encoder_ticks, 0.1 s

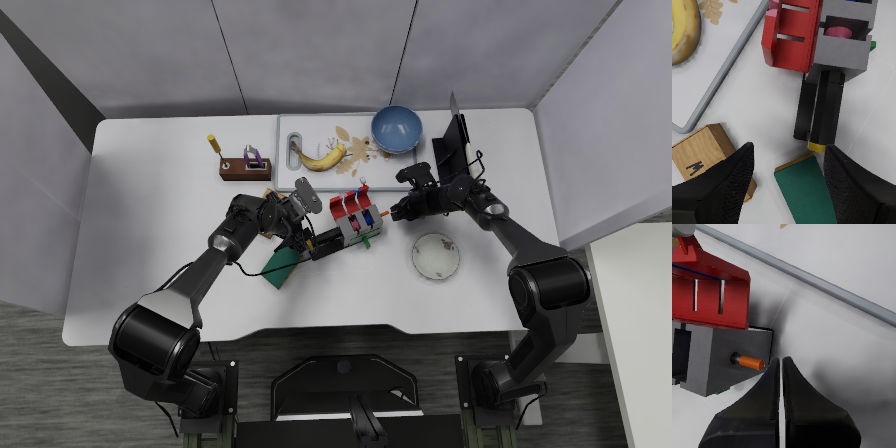R joints 12 113 -68 42 41 -46, 382 -126 71, 16 51 -84, 48 -79 -39, 0. L joints -24 102 -68 -15 45 44, 331 98 125, 18 -29 -94, -87 -50 -2, 51. Camera 59 30 998, 30 -1 -95, -2 -100 0
2187,3337,1276,2528,2512,1527,0,1772,3204,1279,1874,2562,2545,51

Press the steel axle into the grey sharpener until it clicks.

2187,3337,1276,2528,2512,1527,0,1724,3212,1302,1843,2548,2622,52
